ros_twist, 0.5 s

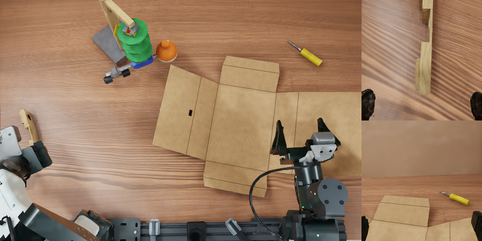R 242 -248 182, 100 4 -1, 4 -100 -3, 95. L 197 453 82, 46 21 -87, 40 -92 -1, 79. Camera 20 2 890, 32 4 -95, -1 -100 -5

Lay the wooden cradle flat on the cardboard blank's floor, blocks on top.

right_twist: {linear: {x: 0.000, y: 0.000, z: 0.000}, angular: {x: 0.00, y: 0.00, z: 0.00}}
right_gripper: {position: 0.095}
left_twist: {linear: {x: 0.024, y: 0.015, z: -0.051}, angular: {x: 0.00, y: 0.02, z: 0.00}}
left_gripper: {position: 0.078}
